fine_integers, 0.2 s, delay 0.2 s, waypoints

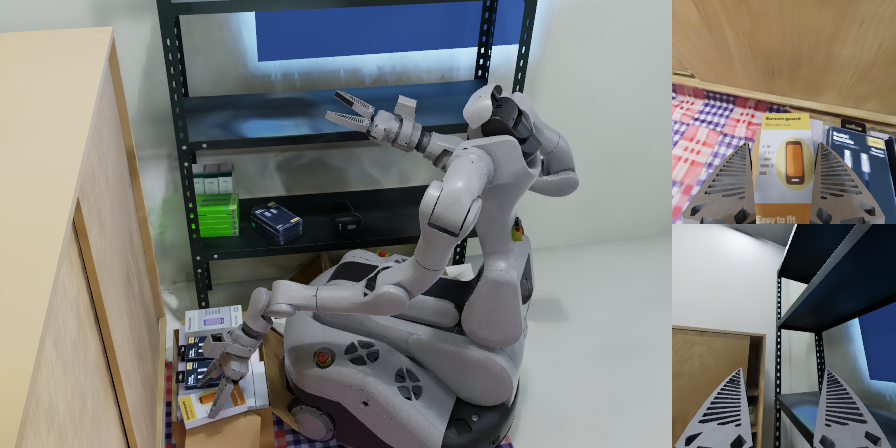R 415 -130 914, 92 18 34, 19 -98 0, 119. L 576 386 254, 40 38 -83, 69 -72 1, 102. Camera -219 1467 1710, 30 -77 -56, -93 -37 0
41540,-12996,91403,-17164,-1652,-24382,11861,57644,38561,25389,-26180,-10526,-7952,10208

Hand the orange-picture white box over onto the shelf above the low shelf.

41529,-13002,91386,-17159,-1650,-24410,11943,57728,38530,24343,-26185,-10472,-7947,10268
